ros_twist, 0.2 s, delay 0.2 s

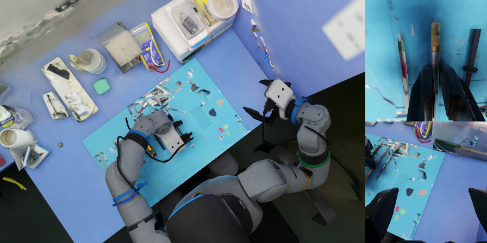R 158 -278 192, 73 32 -60, 36 -93 -5, 82. L 224 -25 17, -18 1 -98, 4 100 1, 8. Camera 168 -44 984, 6 -4 -100, -59 -81 0

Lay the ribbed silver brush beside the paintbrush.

right_twist: {linear: {x: 0.000, y: 0.000, z: 0.000}, angular: {x: 0.00, y: 0.00, z: 0.00}}
right_gripper: {position: 0.082}
left_twist: {linear: {x: -0.001, y: -0.001, z: 0.001}, angular: {x: 0.00, y: -0.01, z: 0.00}}
left_gripper: {position: 0.000}
